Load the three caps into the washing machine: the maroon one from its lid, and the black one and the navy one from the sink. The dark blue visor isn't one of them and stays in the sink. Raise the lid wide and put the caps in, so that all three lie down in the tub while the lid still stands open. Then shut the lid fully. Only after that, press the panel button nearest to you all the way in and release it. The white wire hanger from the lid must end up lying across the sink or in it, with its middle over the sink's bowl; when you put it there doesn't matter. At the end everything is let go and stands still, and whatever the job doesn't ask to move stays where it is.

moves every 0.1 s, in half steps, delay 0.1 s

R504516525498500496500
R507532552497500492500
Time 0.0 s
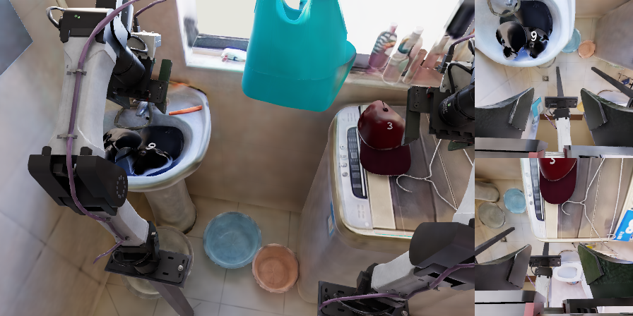C553 R599623353508588547599499484087 L445626385511590543598498479087

R508546575497500489500
R513540566497502489500
R518536567501506487500
R519534571502506486500
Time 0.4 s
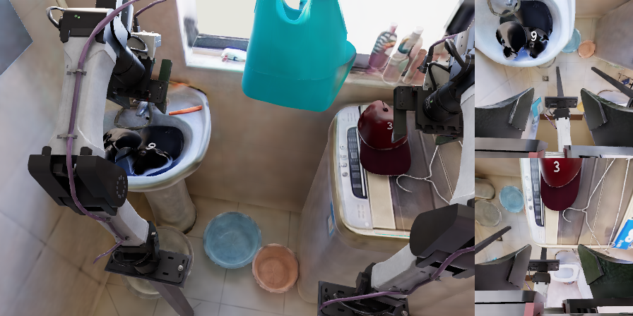C553 R599630362510589544599495488087 L445626385511590543598498479087

R518542581501506484500
R518538567498506487500
R518538567499506486500
R518536570501506484500
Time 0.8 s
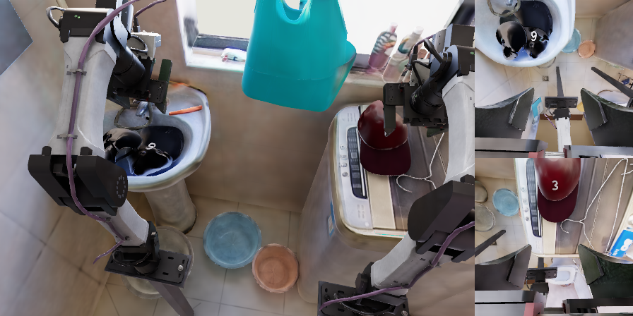C553 R600636372515589542599489488087 L445626385511590543598498479087

R517540577501506484500
R515534567501506487500
R517524561504506487500
R517508556506506487500
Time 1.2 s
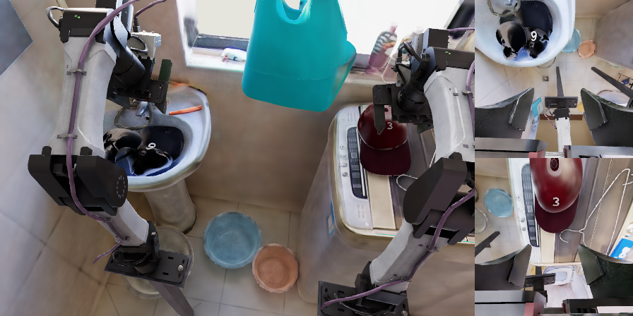C553 R601645381519590539598484489087 L445626385511590543598498479087

R514502553506506487500
R511504548505506488500
R509506541504506490500
R510504533505506491500
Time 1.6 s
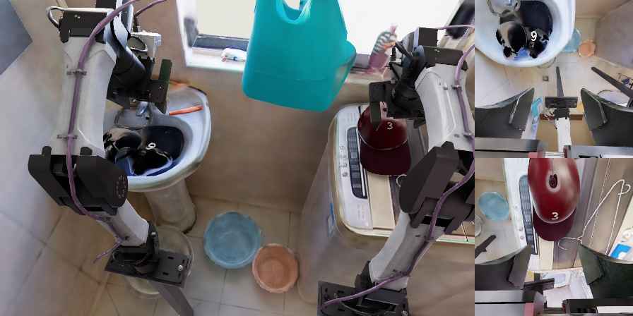C553 R602647387522589539597480489087 L445626385511590543598498479087

R510502531505506491500
R509500529505504491500
R506500529504504493500
R506502529504504493500
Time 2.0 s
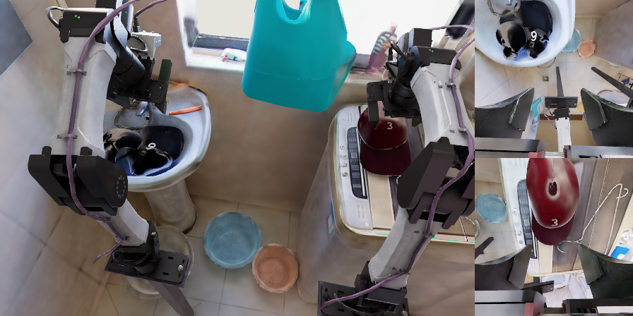C553 R603648390524589539597478489087 L445626385511590543598498479087

R507500525505504494500
R507498519504504496500
R505494515504504496500
R505494512504504496500
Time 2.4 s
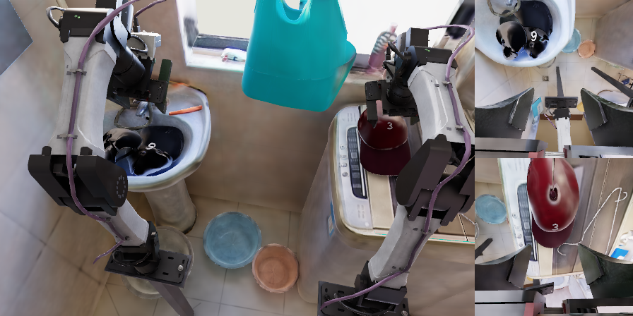C553 R603649391525588540597478489087 L445626385511590543598498479087

R505494512504504496500
R505496512504504496500
R503496511503504497500
R502498507
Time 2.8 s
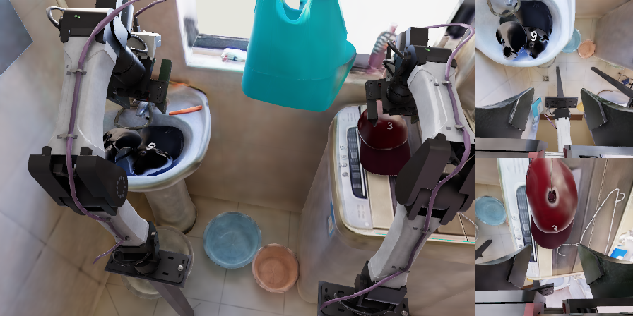C553 R604649392527588540596476488087 L445626385511590543598498479087

hold
hold
hold
R505522512503502503500
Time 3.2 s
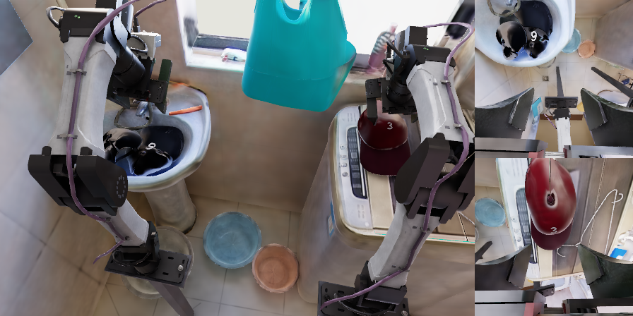C553 R604648393528587540596476486087 L445626385511590543598498479087

R510540522504502504500
R508544521
R509556519
R509554517500500506500
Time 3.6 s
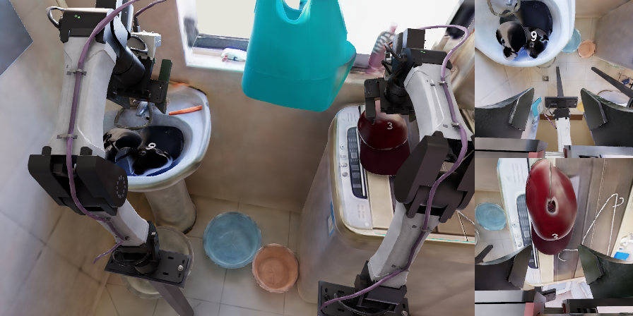C553 R604652396528586542596476485087 L445626385511590543598498479087

R511550515
R510542509
R510536509
R510536507
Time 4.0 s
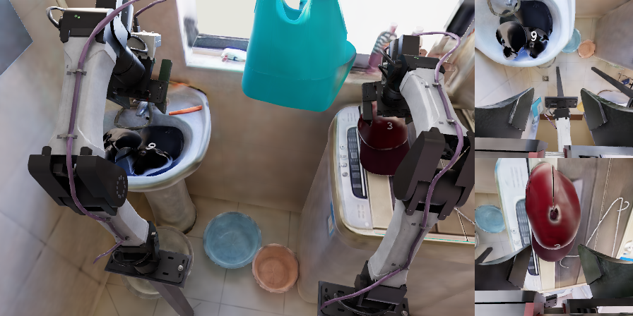C553 R605656399528585544596476484087 L445626385511590543598498479087

R509538502497500506500
R508540500497500506500
R508538500496498507500
R510536501496498507500
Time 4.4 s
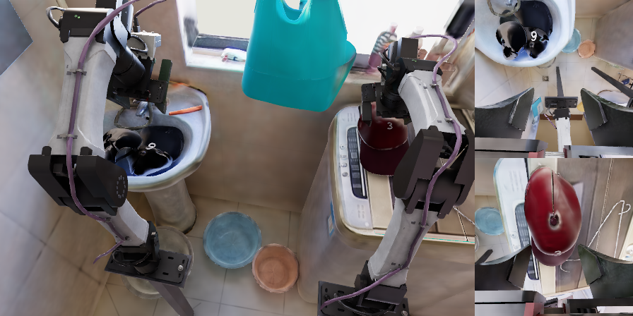C553 R606659401529585544596476484087 L445626385511590543598498479087

R508534500496498507500
R506528497496498504460
R503522494496498504460
R502522491496498504460
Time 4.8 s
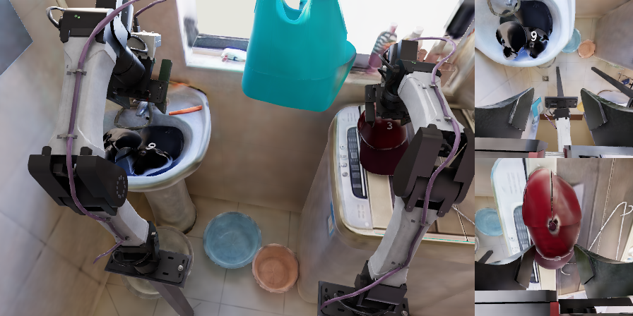C553 R607660402529585544596477483049 L445626385511590543598498479087

R502522491495498506460
R502522491495498506460
R501520493496498504460
R502520491496498504490
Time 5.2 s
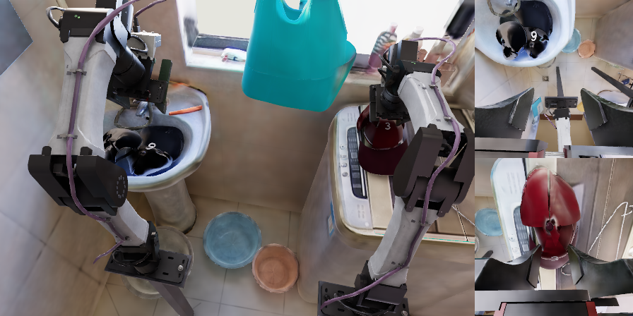C553 R607661402528585544596477483049 L445626385511590543598498479087

R501516493496498504490
R498508493
R498506493
R497506494
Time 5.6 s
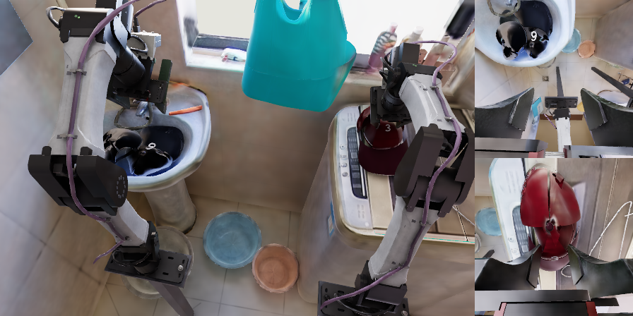C553 R608662401527586544596478483049 L445626385511590543598498479087

R497504494
R497504494
R497504494
R497504494
R497504494
R497504494
R497504494
R497504494
R497504494
R498504496
R498504496
R498504496
R498504496
R498502496
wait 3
R496480499 L529504494505502494500
R493458499 L559508486512504487500
R493436499 L583510480519506482500
R487426496503504503490 L592498478526504477500
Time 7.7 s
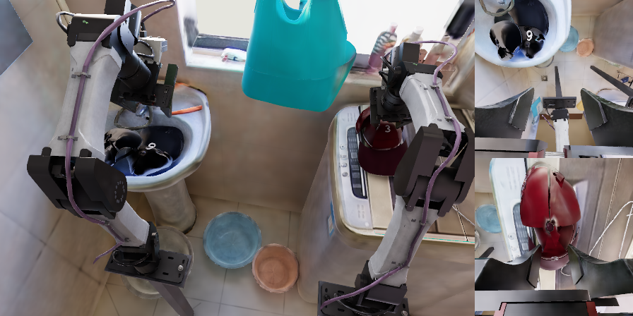C553 R607662400524588541597480487048 L452630383515590542597495476087

R483420495510508504490 L594490485528502474500
R479418497516512506490 L595492494528500472500
R470418494522518512490 L595496497527498473500
R461416492526522516490 L592496497527498473500
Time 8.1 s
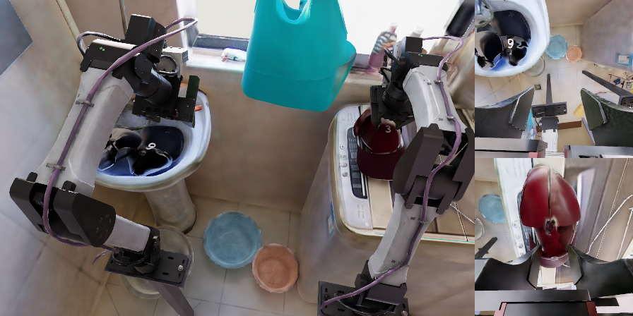C553 R604659396519592535598485487048 L467632378527583549594488470087

R456412490532524518490 L591490498530496473500
R447406481535526521490 L586488500531494472500
R442404480538526524490 L586488500531492469500
R445408486537526522490 L579486502530492470500
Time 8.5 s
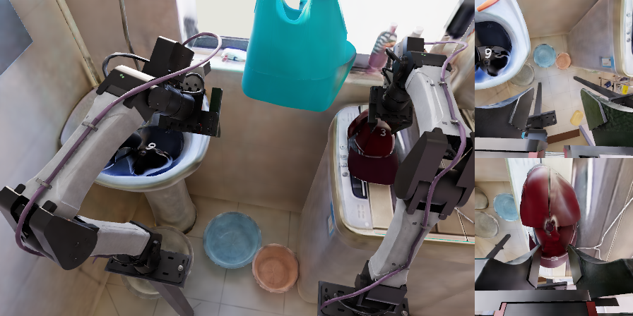C553 R597656390512593536598496478048 L482636374538575555591481464087

R443414486537528525490 L579484499530492467500
R440418483537530528490 L581484497531492463500
R447422490535528524490 L566482498528492466500
R444414493538528526490 L566478495528492460500
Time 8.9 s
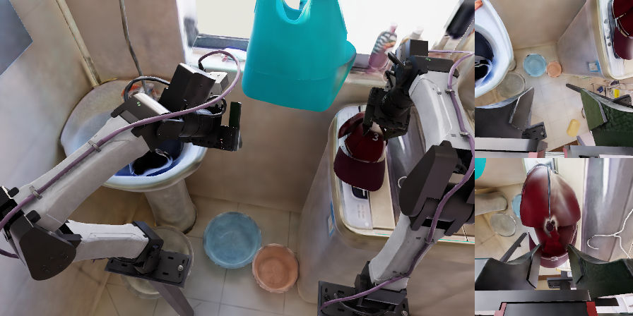C553 R589653383503592538594510469048 L494640369547565559587474459087

R439412493541530529490 L572474492530492455500
R449420500538526524490 L556474494525492461500
R445414501541528526490 L558472490525492455491
R439412502545530530490 L562468488527490449491
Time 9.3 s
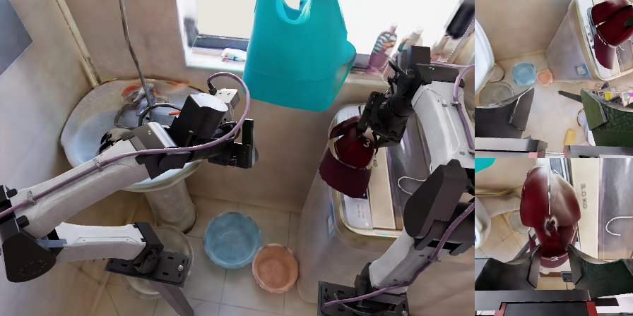C553 R581649376495591541589523460048 L503642364556553563583466455084

R429412492546534536490 L567478471527494443490
R424404491549536539490 L566474465527496438495
R423398495550536540490 L561466469526492432493
R426402498549536541490 L557456470525492431495
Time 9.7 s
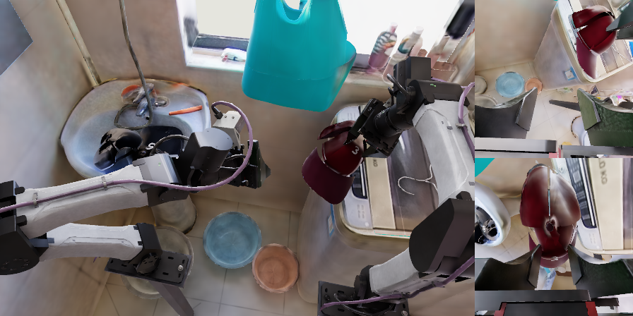C553 R570646367486587548577540451048 L512650355568537564573456448073

R447412514544530532490 L540444488520490442500
R469420531539522522490 L535438491518488441495
R487426545537518512490 L532442488517490443495
R494432546536512508490 L532462480514494448500
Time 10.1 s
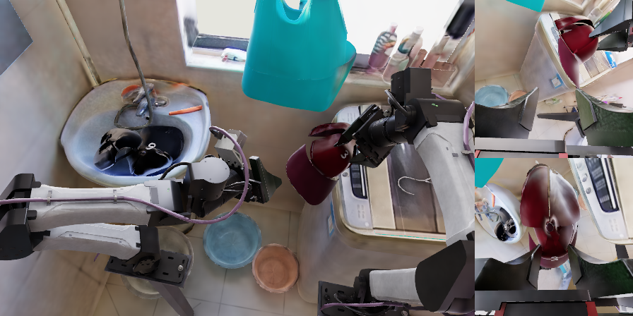C553 R564643364481583553567550446048 L519649350574516566563447443065

R496434543534510504490 L521460489509494457500
R496432540534508504490 L517450496508492459495
R496432540536508502490 L512446495506492460495
R498436538534508501490 L514462491507494466500
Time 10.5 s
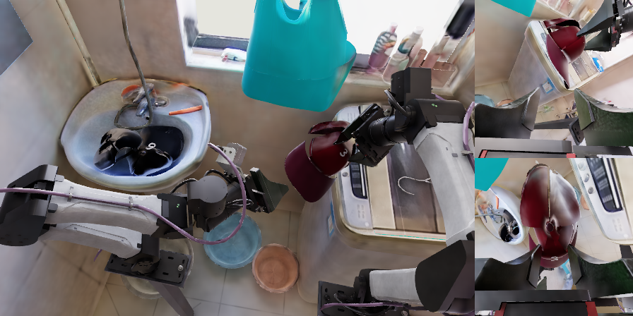C553 R563642365481581555565552445048 L523649347575505566555441441061

R499444534530506500490 L510470492507496471500
R503458530521504498490 L507470493507496471500
R505474524513502498490 L505468494507496474500
R505486515508502497490 L505470491507496474500
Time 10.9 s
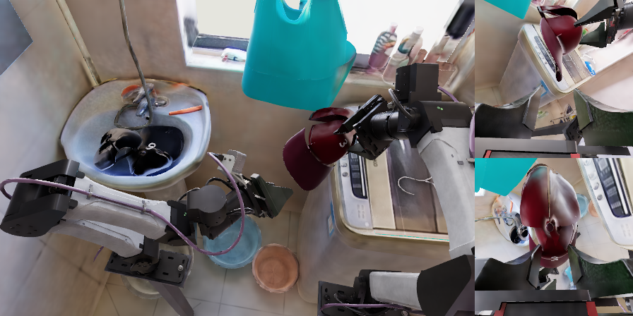C553 R562635368481574564564559451048 L525650344576498565550438440061

R505498507 L503470494507496477500
R504504504 L499472499506496481500
R503506500 L496470502505494486500
R503506500 L494472503504496487500
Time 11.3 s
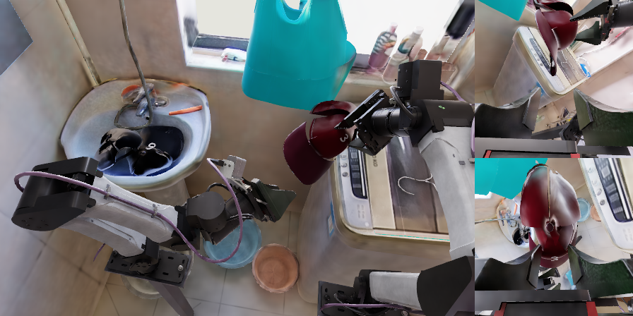C553 R563634369482573566564560452048 L526649343575492565546436439061

R501506499 L494480503502496491500
R501506499 L494484503503496494500
R501506499 L494488503504496496500
R501506499 L496488502
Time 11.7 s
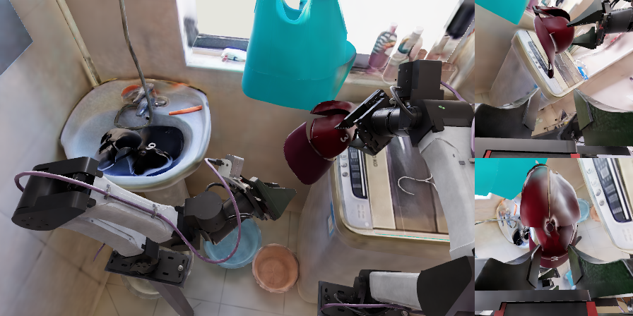C553 R563634369482573566564560452048 L526647344574490566545435439061

R500506497 L497492500
R501506499
R500506497
R499506499
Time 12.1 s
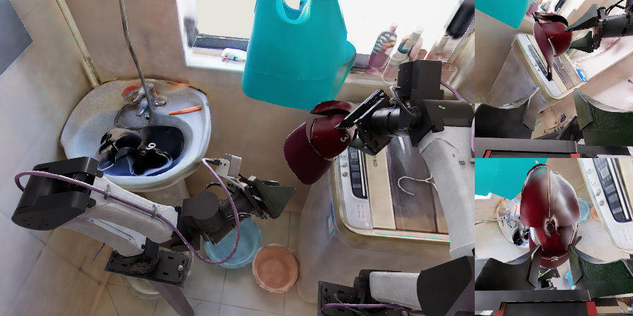C553 R563634369482573566564560452048 L526646344573487567545435438061

R500504500 L501504499
R501504499
R499504499
R499504499
R500504500
R500504500 L519510520501498496500
R500504500 L533516538504496493500
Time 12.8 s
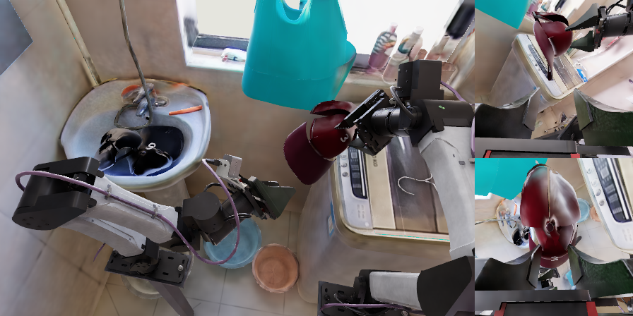C553 R563634369482573566564560451048 L526647344573487567545435438061

R499504499 L533508535505496491500
R499504499 L534482534505500486500
R501504499 L538444526506504476500
R501504499 L542448528506504478500
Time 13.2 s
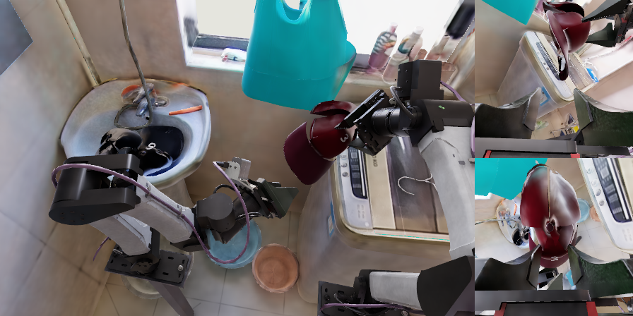C553 R563635369482573566564560451048 L530654350570489570550437440061

R500504497 L535462518505506486500
L530466514505508488500
L529466513504506490500
L530468514502506491500
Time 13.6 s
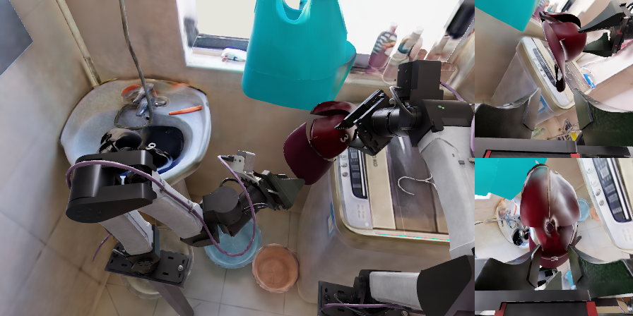C553 R563635369482573566564560451048 L533652354570486570548436440061

L529472513502506491500
L526476513501506493500
L526480513501506496500
L527476511500506494500
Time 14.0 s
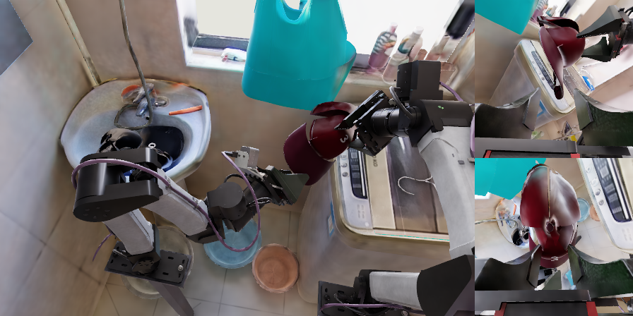C553 R563635369482573566564560451048 L535650355569485570547436439061

L525480509501506496460
L520488505500506497460
L517494502499506499460
L514492502499506499479
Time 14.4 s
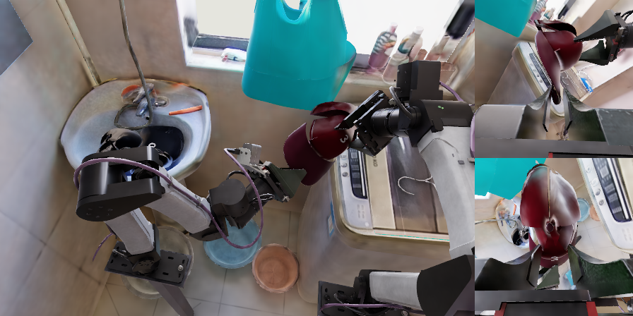C553 R563635369482573566564560451048 L537649356570483570546436439013

L514492502499506499488
L513492504499504499488
L514492502500504500488
L511494499
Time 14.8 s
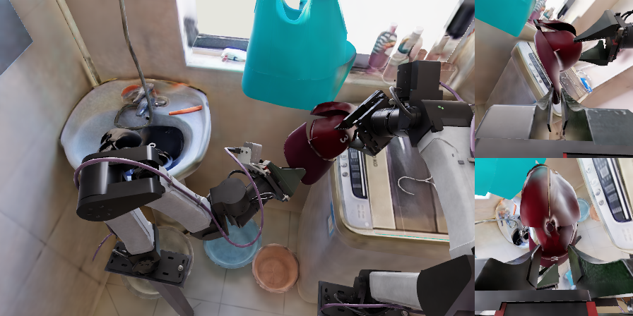C553 R563635369482573566564560451048 L537649357570484570546435439012

L508494497
L506496497
L504496496
L504498496
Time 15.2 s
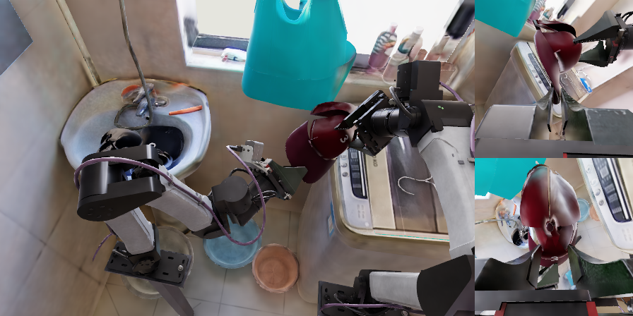C553 R563635369482573566564560451048 L538648357570484569545435439012

L503498497
L503498497
L501500496
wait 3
R500500500500500500539
R500500500500500500539
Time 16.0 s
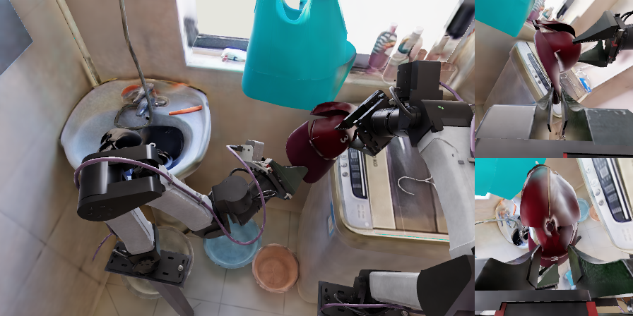C553 R563635369482573566564559451052 L538648357571484569545435439012

R500500500500500500534
L495498506
L495496506
L495496506
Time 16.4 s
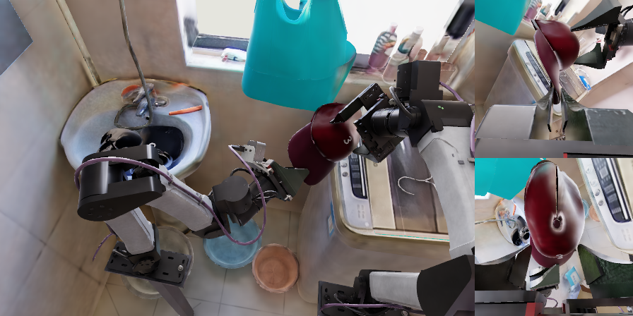C553 R563635369482573566564559451086 L539648356572484567544436437012

L495496506
L495496506
L495496506
R505478480 L496496504
R509456460 L496496504
R509444451 L497496503
R522440452498504496500 L496496504
R527454452494510495500 L497496503
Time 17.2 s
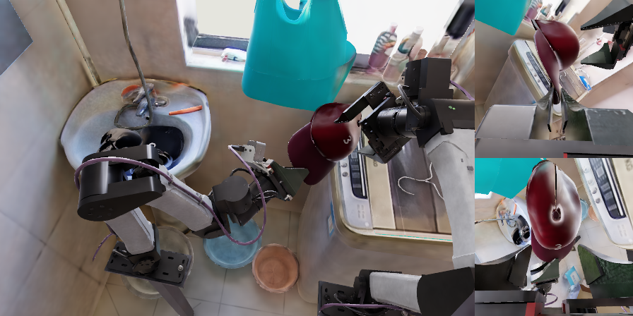C553 R565628364484572567564560452086 L539648356572484568545436438012

R536486466488516489493 L470486500
R541508478487522485493 L442476499
R548518489485526481495 L418468496
R554520497488530478495 L413460497497502494490
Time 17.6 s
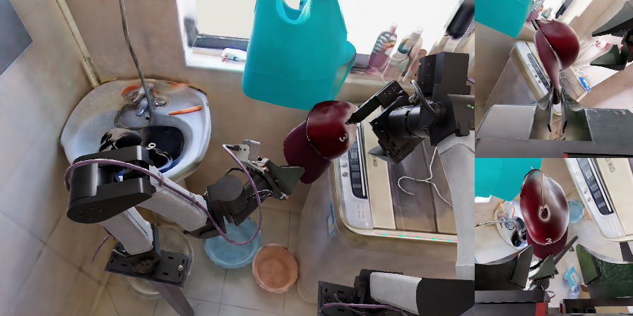C553 R569627361492575565564554445080 L532644357570481569544435438012

R557524503486534477495 L423466495494506497490
R554524506486534479500 L443486492490510502490
R556530507486536479494 L457488488485516502490
R554532509485536478494 L470486486480520498490
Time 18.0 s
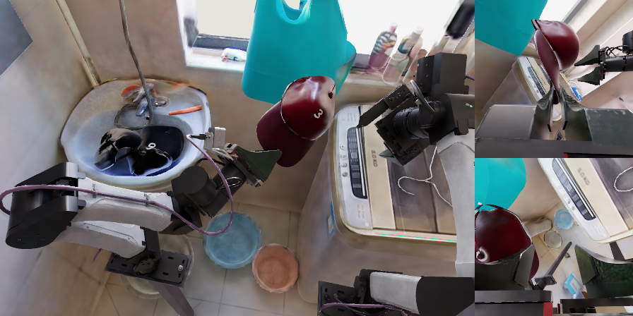C553 R576630361509578562561545435073 L519631358566474571538431439012

R550532507486534479500 L480488487480520498490
R553536507485536478495 L485470487478522491490
R556538507485536478495 L489448485477524484490
R554538506485536478500 L489438485476524481490
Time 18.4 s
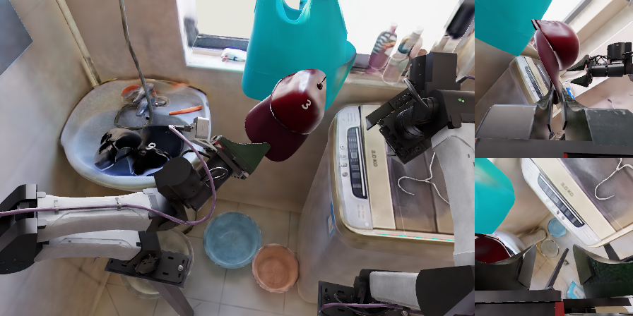C553 R583633363525579556555536425066 L513625359567475570532424443012

R554540506485536478494 L486430482478524477490
R554538506486536477495 L485432484476526476490
R551536506486536477500 L487438485476524479490
R554536506486536477495 L485432484476524476490
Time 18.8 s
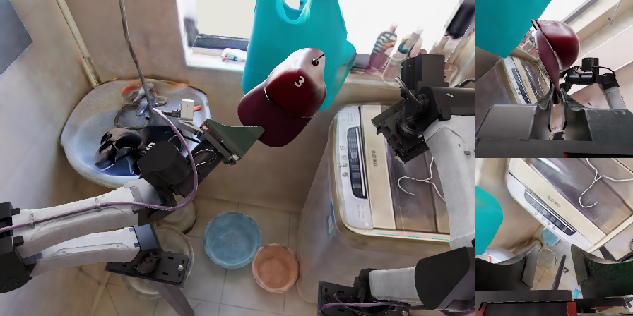C553 R590637364540579547547527416061 L509613359567472569518416448012

R554536506487536475495 L482426481476526473490
R554532503487536475500 L482428481477524474490
R557532503487536475494 L479424481476524473490
R557532503486536474494 L481420480477526471490
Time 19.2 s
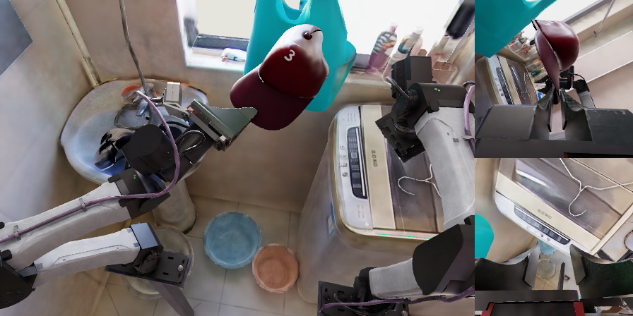C553 R596641365553576537537519409054 L506600360566468568503411455012

R555530501486536474500 L479426481477524474490
R562532503486540471495 L488452481482520481490
R571532499486544468495 L499480480487518491490
R578536500486546465492 L505500483491516498490
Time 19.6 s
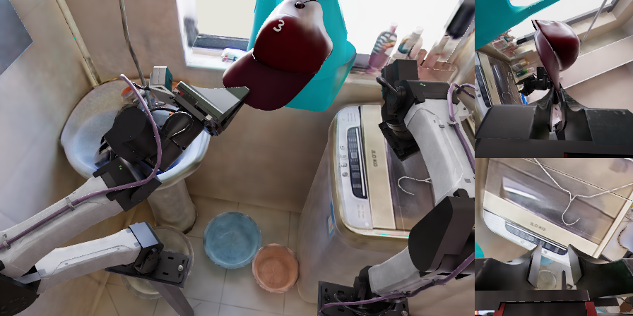C553 R602647368565572524524510404046 L503591359566465567490408461012

R583536497486550465494 L503502484493512499490
R587542493487550469491 L501498487496510499490
R583544489489546474494 L501498487496510499490
R570536485490538478500 L499494489499508499490
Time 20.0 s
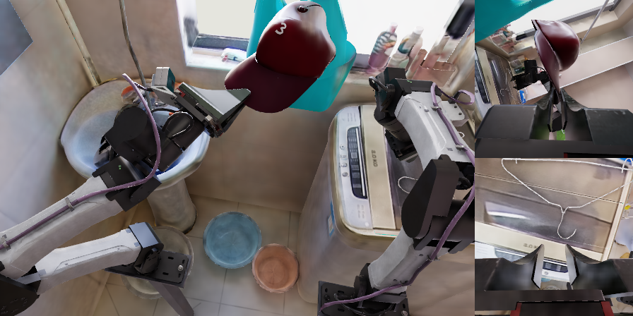C553 R613656369575566504504502400036 L504592359568467565490407464012

R557532487492530482494 L498492490
R548528489495524485494 L498490493
R542528489495522488500 L497494497
R538526491497520489500
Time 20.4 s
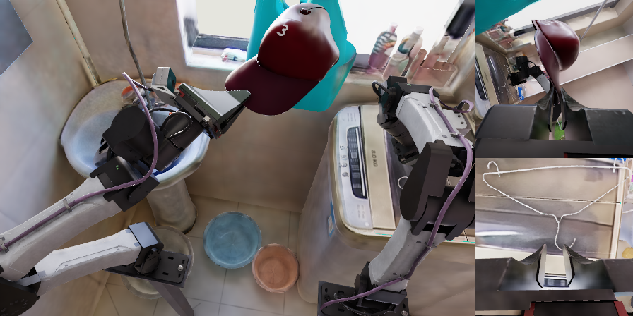C553 R619661368577563495492501400030 L504591357570467564488407465012

R535528494495516490500
R531524496495514490500
R529522494495512490500
R528522493494512489500
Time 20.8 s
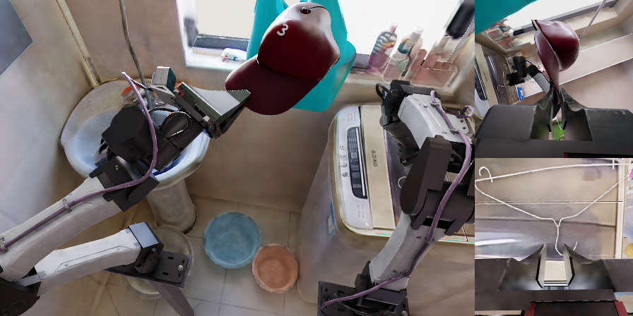C553 R621664368577563491487502401030 L504591357570467564488407465012

R528522493492512490500
R526524492492512490500
R524520492492510490500
R521512492494508492500
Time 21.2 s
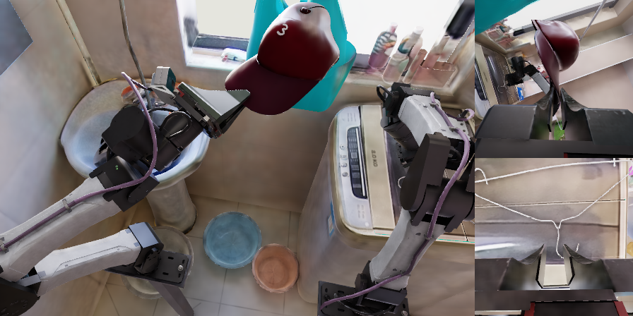C553 R623667368577563489484502401030 L504591357570467564488407465012

R518508492494506492500
R518508492492506490500
R518508492492506490500
R517508491492506490500
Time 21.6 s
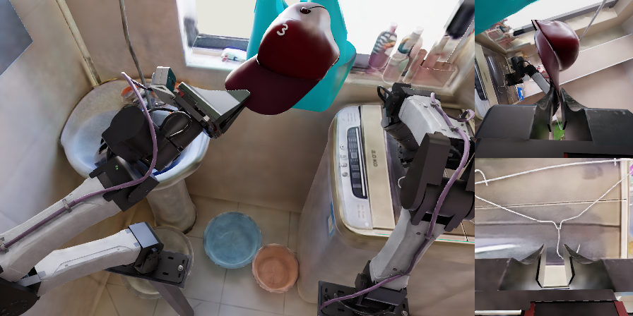C553 R623667369577562488483502401030 L504591357570467564488407465012

R514506491493504493500
R510502492496504496500
R505498494
R501498496
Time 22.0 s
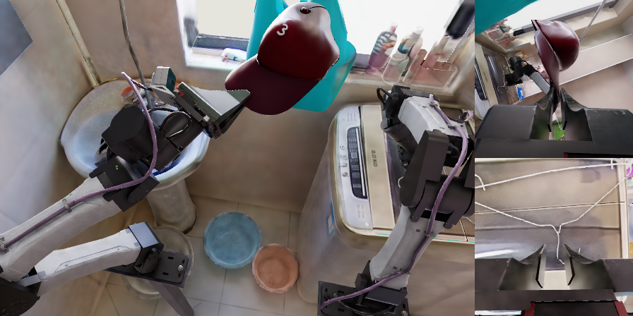C553 R625668368579560485481501402030 L504591357570467564488407465012

R498498496
R498498496
R498498496
R497498497
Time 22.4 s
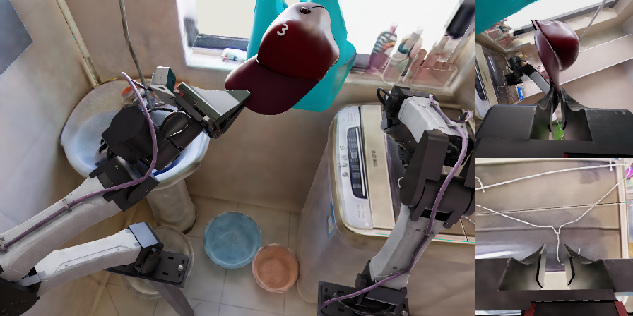C553 R625668368579559485481500402030 L504591357570467564488407465012

hold
hold
hold
hold
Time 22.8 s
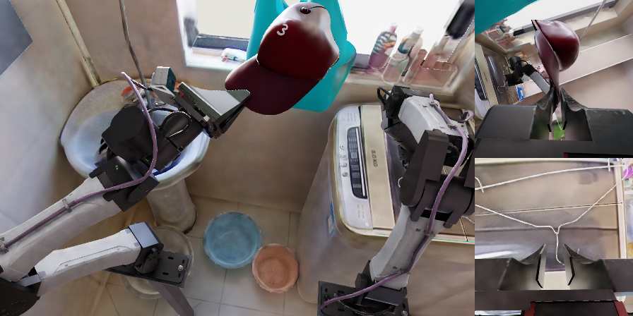C553 R625668367579559484481500402030 L504591357570467564488407465012

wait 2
R511516497500496500500
R522530490500494500500
R522532490500494500500
R522528496504492498500
R520516507510492498500
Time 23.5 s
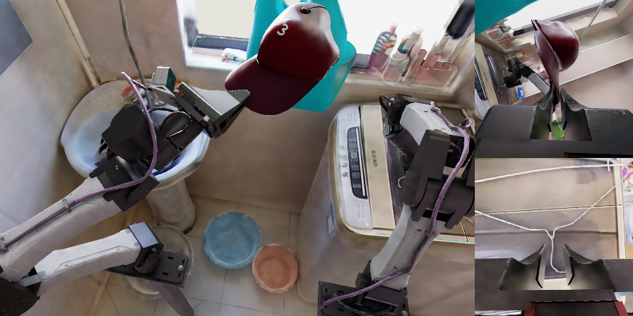C553 R628673364578560482481495402030 L504591357570467564488407465012

R517514508510492498500
R516508509513494498500
R513504512513494498500
R512504511513494498500
